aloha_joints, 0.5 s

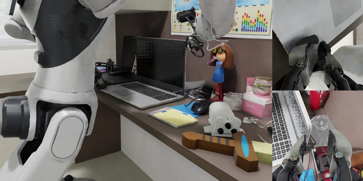R joints 48 -36 -65 -109 -20 -18 -19, 448 -120 240, 36 84 -39, 93 -28 25, 33. L joints 135 -41 -99 -124 9 -13 -45, 186 203 28, 23 -71 -66, -21 -70 68, 0. Camera -280 -885 337, 50 82 -27, 86 -52 0
[2.354, -0.707, -1.730, -2.169, 0.153, -0.230, -0.782, 0.00, 0.842, -0.625, -1.133, -1.910, -0.346, -0.320, -0.329, 0.27]

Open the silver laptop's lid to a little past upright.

[2.353, -0.706, -1.731, -2.165, 0.157, -0.221, -0.782, 0.00, 0.783, -0.666, -1.104, -1.834, -0.275, -0.351, -0.342, 0.26]
